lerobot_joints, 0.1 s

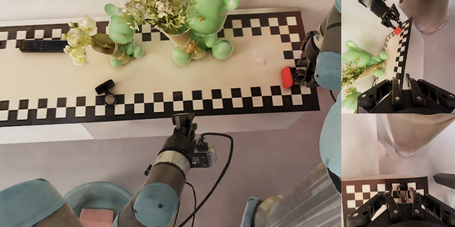R joints 48 -77 127 -140 -90 -110, 418 -510 30, 0 0 -100, -92 38 0, 56. L joints 18 -54 133 -215 -66 -135, 404 -169 47, 59 -51 -63, -70 6 -71, 26. Camera 174 -36 890, 30 -11 -95, -38 -92 -2
{"right_j1.pos": 47.6, "right_j2.pos": -77.3, "right_j3.pos": 127.2, "right_j4.pos": -140.1, "right_j5.pos": -90.1, "right_j6.pos": -110.0, "right_grip.pos": 64, "left_j1.pos": 17.7, "left_j2.pos": -54.1, "left_j3.pos": 132.5, "left_j4.pos": -215.5, "left_j5.pos": -66.2, "left_j6.pos": -135.2, "left_grip.pos": 30}

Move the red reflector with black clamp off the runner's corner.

{"right_j1.pos": 47.6, "right_j2.pos": -75.8, "right_j3.pos": 127.8, "right_j4.pos": -142.1, "right_j5.pos": -90.1, "right_j6.pos": -110.4, "right_grip.pos": 19, "left_j1.pos": 17.7, "left_j2.pos": -54.1, "left_j3.pos": 132.5, "left_j4.pos": -215.5, "left_j5.pos": -66.2, "left_j6.pos": -135.2, "left_grip.pos": 30}
